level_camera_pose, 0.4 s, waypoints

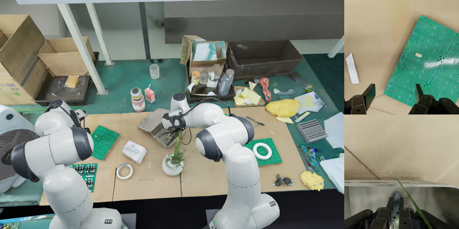R 33 1185 676, -1 100 -2, 75 0 -66, 12. L -561 1110 574, 1 100 1, 100 -1 2, 68. Camera 1210, 0 83 56, 100 0 0
R508796419499600498575500434012 L360777394501600501600499502068

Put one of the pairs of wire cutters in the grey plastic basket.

R507795421500600500574500433000 L330788394500600500599500517068
